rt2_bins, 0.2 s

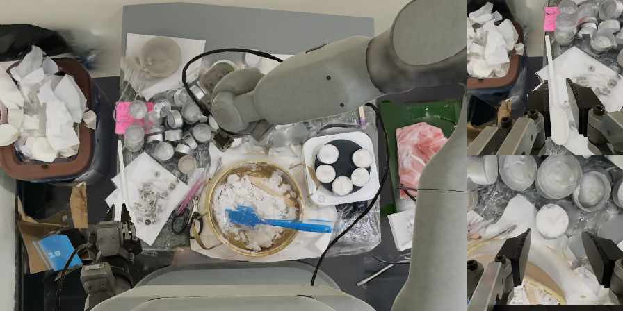R 355 -5 52, 0 1 -100, 70 -72 0, 51. L 207 214 100, 71 8 -70, 12 -99 0, 16. Camera 137 -1 1196, 15 0 -99, -1 -100 0

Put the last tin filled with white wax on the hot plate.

0 128 132 125 128 128 131 126 128 128 128 128 128 128 214
